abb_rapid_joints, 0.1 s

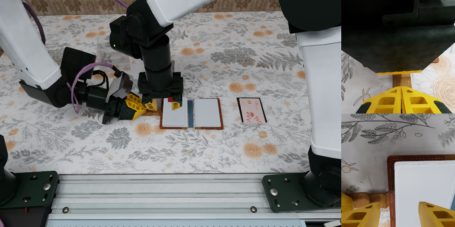R joints 51 118 82 -56 3 57, 215 -6 27, 1 -5 -100, -2 -100 5, 39. L joints -28 114 25 43 59 45, 216 53 13, -3 -93 -37, -100 5 -4, 0. Camera -161 -33 457, 63 2 -77, 0 -100 -2
T_ROB_R: MoveAbsJ [51.3,118.3,82.2,-55.9,3.0,56.5], vmax, fine, tool0;
T_ROB_R: g_MoveTo 38.9;
T_ROB_L: MoveAbsJ [-27.7,113.8,24.7,43.4,59.0,44.6], vmax, fine, tool0;
T_ROB_L: g_MoveTo 0.0;

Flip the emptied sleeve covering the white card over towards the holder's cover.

T_ROB_R: MoveAbsJ [51.5,118.6,82.6,-56.2,2.5,57.1], vmax, fine, tool0;
T_ROB_R: g_MoveTo 32.7;
T_ROB_L: MoveAbsJ [-27.6,113.6,23.9,40.1,57.6,44.6], vmax, fine, tool0;
